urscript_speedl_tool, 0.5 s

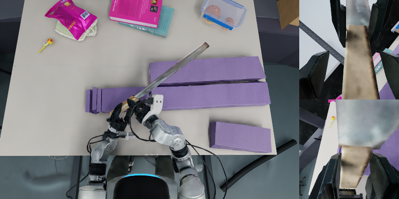R -31 695 163, -59 37 72, 64 76 13, 31. L -56 711 146, 44 -44 78, 61 78 10, 60. Camera 854, 4 97 24, 100 -4 0

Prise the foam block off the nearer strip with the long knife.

speedl(in_tool([0.000, 0.000, 0.000, 0.00, 0.00, 0.00]), a=5) # right
rq_move(255) # right
speedl(in_tool([0.036, 0.000, -0.088, -0.02, -0.02, -0.02]), a=5) # left
rq_move(65) # left
